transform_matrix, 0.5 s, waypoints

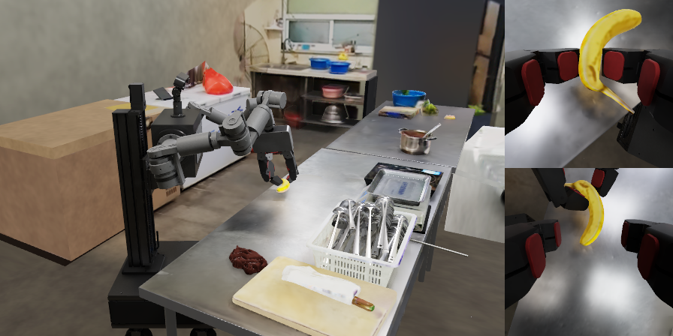R 547 -24 140, 22 37 -90, 96 -23 14, 106. L 579 64 62, 21 -57 -80, -93 -37 2, 3. Base. Camera 412 -1988 900, 0 94 -34, 100 0 0
right matrix: 0.153 0.964 0.215 0.547 0.902 -0.225 0.368 -0.024 0.403 0.138 -0.905 0.140; gripper: 0.106
left matrix: 0.311 -0.927 0.208 0.579 -0.735 -0.374 -0.566 0.064 0.603 0.023 -0.798 0.062; gripper: 0.003
base: 0.000 0.000 0.000

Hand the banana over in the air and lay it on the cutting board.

right matrix: 0.153 0.965 0.212 0.547 0.902 -0.224 0.369 -0.023 0.404 0.135 -0.905 0.140
left matrix: 0.282 -0.940 0.194 0.570 -0.743 -0.342 -0.576 0.062 0.608 0.018 -0.794 0.060; gripper: 0.000
